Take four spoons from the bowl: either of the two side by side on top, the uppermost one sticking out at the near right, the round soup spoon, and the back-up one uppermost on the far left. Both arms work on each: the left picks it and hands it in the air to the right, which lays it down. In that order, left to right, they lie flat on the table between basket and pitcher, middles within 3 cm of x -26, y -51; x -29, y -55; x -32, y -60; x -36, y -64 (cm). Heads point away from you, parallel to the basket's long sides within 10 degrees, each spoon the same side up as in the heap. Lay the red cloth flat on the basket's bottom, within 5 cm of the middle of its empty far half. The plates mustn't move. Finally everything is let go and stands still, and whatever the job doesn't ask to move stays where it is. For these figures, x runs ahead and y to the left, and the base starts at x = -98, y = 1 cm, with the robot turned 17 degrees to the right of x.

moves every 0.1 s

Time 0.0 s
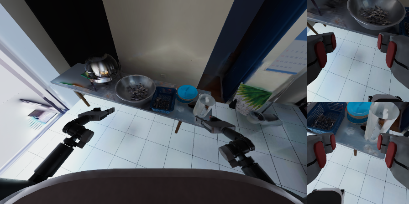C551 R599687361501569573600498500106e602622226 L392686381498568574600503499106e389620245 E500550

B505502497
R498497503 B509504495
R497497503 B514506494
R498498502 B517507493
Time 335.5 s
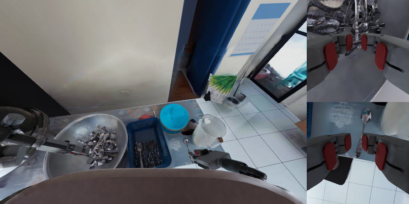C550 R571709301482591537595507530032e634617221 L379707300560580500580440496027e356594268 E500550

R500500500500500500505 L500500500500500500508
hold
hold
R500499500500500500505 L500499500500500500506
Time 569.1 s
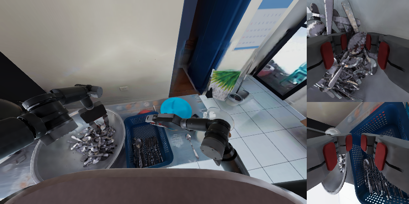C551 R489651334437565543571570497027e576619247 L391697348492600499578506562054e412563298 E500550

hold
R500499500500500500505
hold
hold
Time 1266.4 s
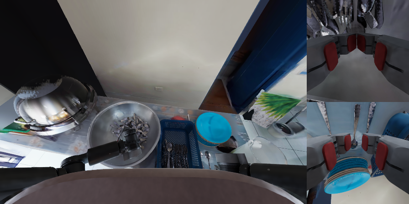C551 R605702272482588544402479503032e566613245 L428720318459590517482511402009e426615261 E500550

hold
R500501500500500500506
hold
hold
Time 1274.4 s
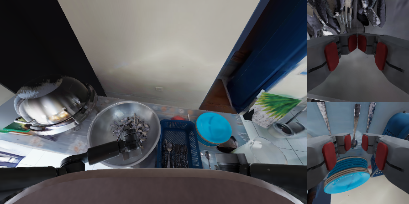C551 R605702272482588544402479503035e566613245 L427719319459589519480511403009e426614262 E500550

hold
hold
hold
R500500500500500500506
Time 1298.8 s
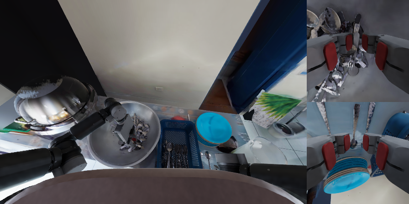C551 R605702272482588544402479503035e566613245 L463706313517597485480489403027e414606277 E500550

L501503499e491501502
L501503500500500498509e491500503
L500503499
L501502500500500498500
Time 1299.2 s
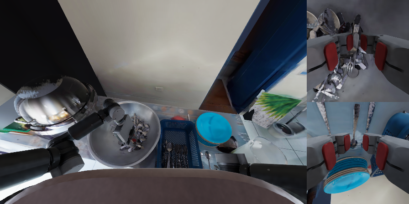C551 R605702272482588544402479503033e566613245 L463707313520597485480489403029e412606277 E500550

L501503499500500498507
L501503499
L501503500500500498500
L501503500500500498505
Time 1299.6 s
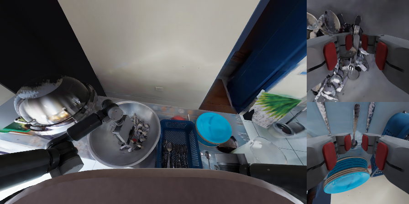C551 R605702272482588544402479503032e566613245 L464708313522596485480490403032e411607277 E500550

L501503499499500498506
R500501500500500500505 L502503499
L501503500500500498500
L501502500500500498508
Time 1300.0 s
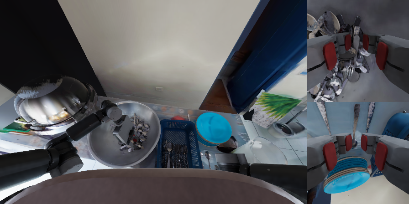C551 R605702272482588544402479503028e566613245 L464709312524596484479489403035e410607276 E500550

R500500500500500500508 L500502500500500498500
L501503500
L501503500500500498508
R500501500500500500505 L501502499
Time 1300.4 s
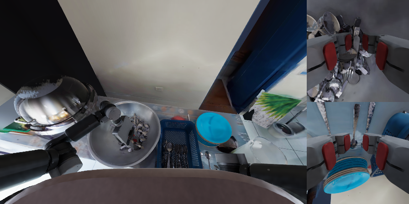C551 R605702272482588544402479503036e566613245 L465710312527595484479490403033e409608276 E500550

L501503499500500498500
L502503500500500498507
L501503500500499498500
R501500500500500500505 L501502500
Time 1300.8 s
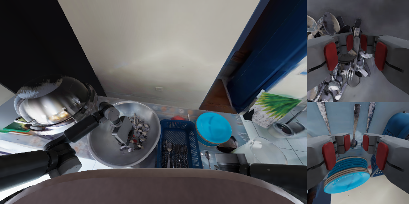C551 R605702272482588544402479503036e566613245 L465711312529594485479490403024e408609275 E500550

L500503499500500498507
L501503499
R500501500500500500505 L501503500
L501503500500500499505
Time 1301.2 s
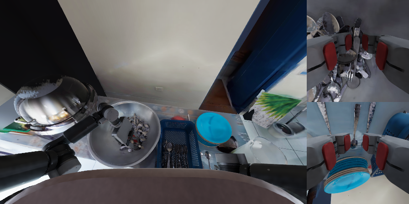C551 R605702272483588544402479503033e566613245 L466712312531594485479491403033e407610274 E500550

L501502500
L501502500
L501503499
L501503500500500500509
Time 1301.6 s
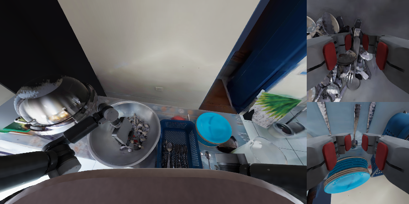C551 R605702272483588544402479503032e566613245 L466713312532594485479491403034e407610274 E500550

L501502500
R500500500500500500506 L501502500
L501503500500500500508
L501503500
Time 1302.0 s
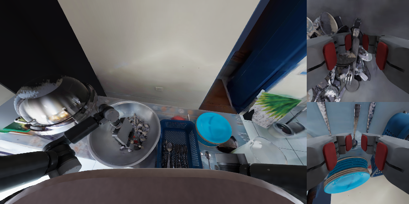C551 R605702272482588544402479503032e566613245 L466714311532594484480490403030e407610274 E500550

R500501500500500500506 L501502499
L501502499500501500505
L501503500500501500506
L502503500
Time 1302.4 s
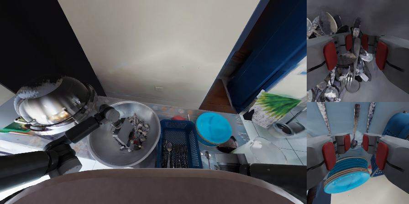C551 R605702272482588544402479503036e566613245 L466715311531594484479490403028e408610274 E500550

L502502500
L501502499501500500507
L501503499
R500500500500500500505 L501503499
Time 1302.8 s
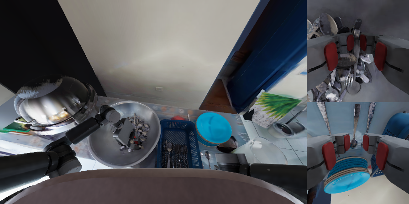C551 R605702272482588544402479503037e566613245 L467715311531594485479491403023e408610274 E500550

L501502500500500499509
L501503500
R500500500500500500506 L501503500
L500502500500500500506
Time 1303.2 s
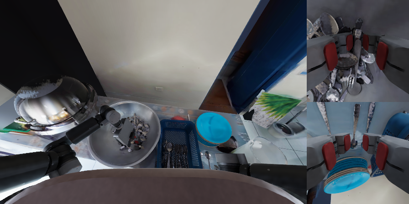C551 R605702272482588544402479503033e566613245 L467716312532594485479492403032e408610274 E500550

hold
R500501500500500500507
hold
hold
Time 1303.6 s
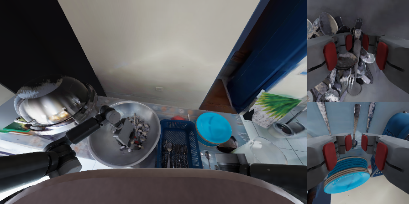C551 R605702272482588544402479503033e566613245 L467716312532594485479492403032e408610274 E500550

R500500500500500500505
hold
hold
R500501500500500500506
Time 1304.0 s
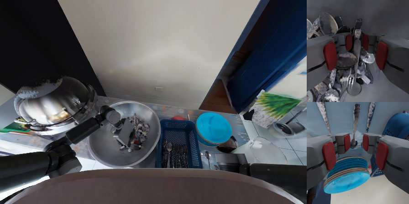C551 R605702272482588544402479503036e566613245 L467716312532594485479492403032e408610274 E500550

hold
hold
R500500500500500500507
hold
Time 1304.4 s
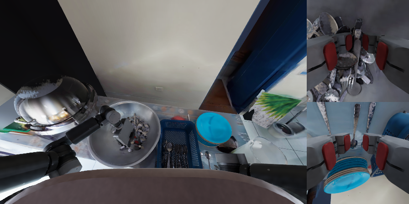C551 R605702272482588544402479503034e566613245 L467716312532594485479492403032e408610274 E500550

hold
hold
R500500500500500500505
hold
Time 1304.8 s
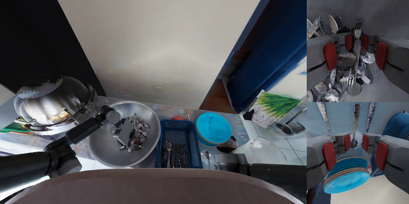C551 R605702272482588544402479503033e566613245 L467716312532594485479492403032e408610274 E500550

hold
R500501499500500500505
hold
hold
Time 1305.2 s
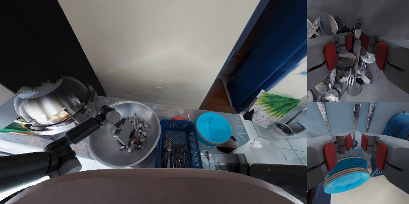C551 R605702272482588544402479503029e566613245 L467716312532594485479492403032e408610274 E500550

hold
hold
hold
hold
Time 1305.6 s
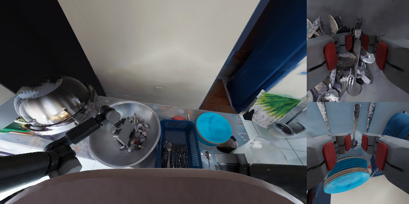C551 R605702272482588544402479503031e566613245 L467716312532594485479492403032e408610274 E500550

R500500500500500500505
hold
hold
R500501500500500500508
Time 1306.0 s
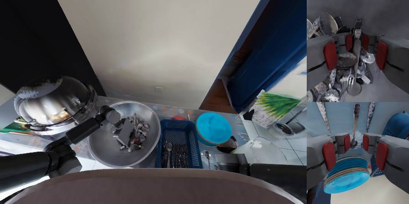C551 R605702272482588544402479503036e566613245 L467716312532594485479492403032e408610274 E500550

hold
hold
hold
hold
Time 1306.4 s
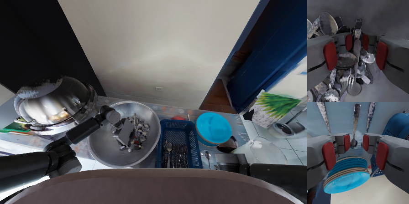C551 R605702272482588544402479503034e566613245 L467716312532594485479492403032e408610274 E500550

hold
hold
R500500500500500500505
hold
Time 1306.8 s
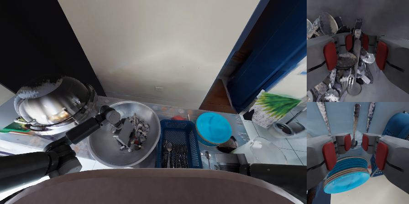C551 R605702272482588544402479503033e566613245 L467716312532594485479492403032e408610274 E500550

hold
R500500500500500500505
hold
hold
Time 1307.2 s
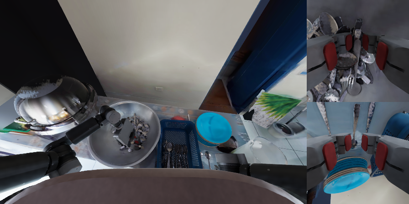C551 R605702272482588544402479503031e566613245 L467716312532594485479492403032e408610274 E500550

hold
hold
hold
hold
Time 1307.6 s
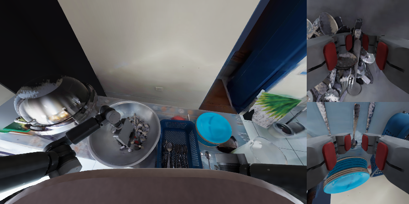C551 R605702272482588544402479503032e566613245 L467716312532594485479492403032e408610274 E500550

hold
hold
hold
R500501500500501500506
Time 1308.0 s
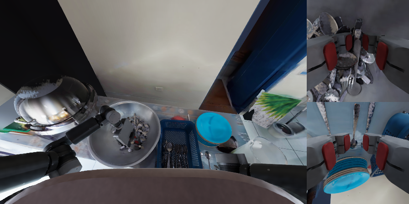C551 R605702272482588544402479503037e566613245 L467716312532594485479492403032e408610274 E500550

hold
hold
R500500500500500500506
L500500500500500500496
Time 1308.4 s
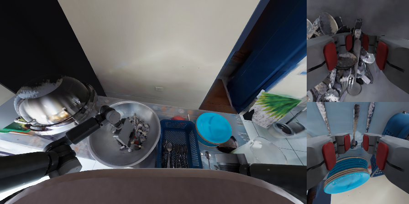C551 R604702271482588544402479503036e566613245 L467716312532594485479492403032e408610274 E500550

hold
hold
R501501500500500500506
L500500500500500500506
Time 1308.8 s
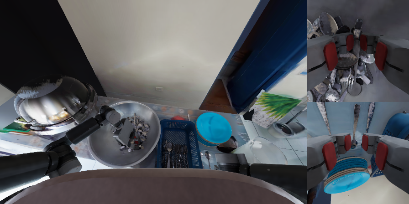C551 R605702271482588544402479503032e566613245 L467716312532594485479492403025e408610274 E500550

L500500500500500500506
R500500500500500500506
hold
hold
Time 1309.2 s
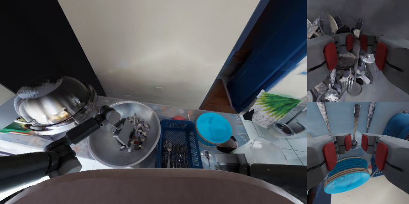C551 R605702271483588544402479503033e566613245 L467716311532594485479492403026e408610274 E500550

L500501500500500500505
hold
hold
hold
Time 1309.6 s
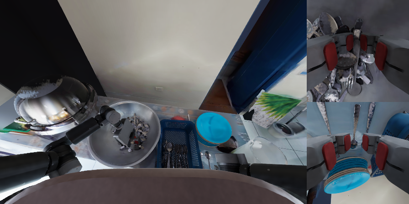C551 R605702271483588544402479503034e566613245 L467716311532594485479492403023e408610274 E500550

L501500500500500500506
hold
hold
R500501500500500500505
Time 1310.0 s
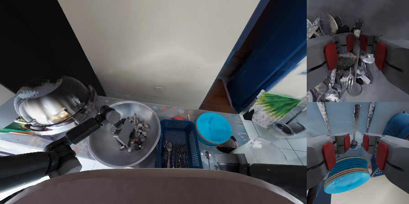C551 R605702271483588544402479503036e566613245 L467716312532594485479492403026e408610274 E500550

L500500500500500500507
hold
R500500500500500500506
hold
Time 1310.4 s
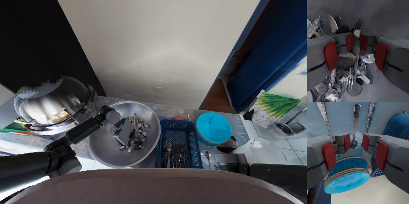C551 R605702271482588544402479503032e566613245 L467716311532594485479492403025e408610274 E500550

L500501500500500500507
R500501500500500500506
hold
hold
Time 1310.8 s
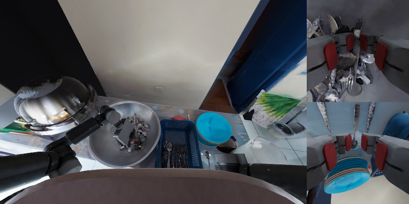C551 R605702271483588544402479503033e566613245 L467716311532594485479492403023e408610274 E500550

R500500500500500500506 L500500500500500500505
L500500500500500500505
hold
hold
